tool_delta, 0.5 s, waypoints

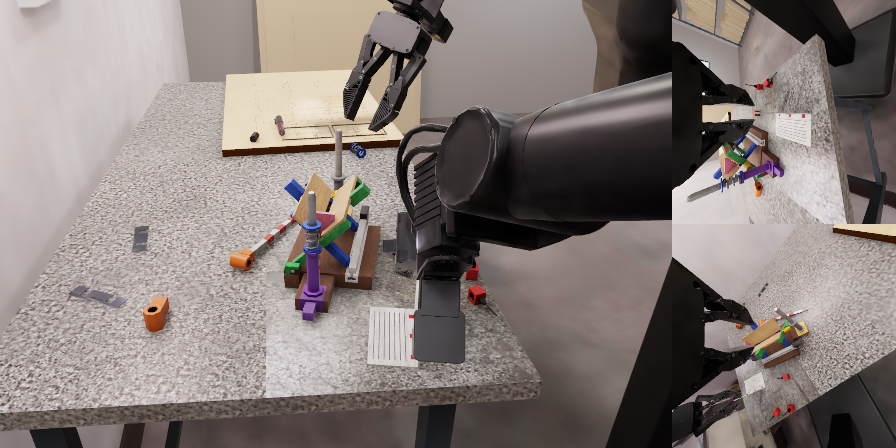R 43 274 839, -41 88 -23, 78 20 -60, 41. L 113 397 600, 7 71 71, -100 0 9, 25. Camera 499, 0 48 88, 100 0 0

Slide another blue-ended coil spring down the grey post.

R554473488500521477501 L500500500500500500501
